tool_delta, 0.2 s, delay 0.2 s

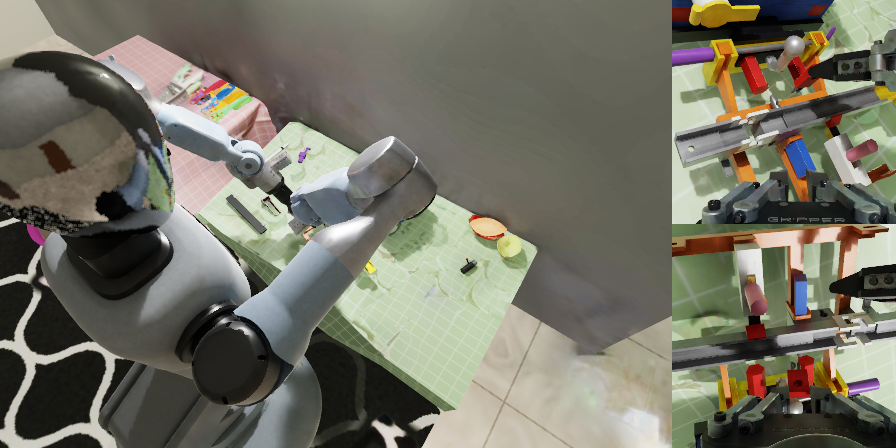R 15 1013 683, 25 85 46, -58 -25 78, 17. L -69 1045 680, 59 77 -25, 17 -42 -89, 16. Camera 1122, 0 84 55, 100 0 0

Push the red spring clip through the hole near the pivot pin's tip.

R506499511500500500483 L500500500500500500499
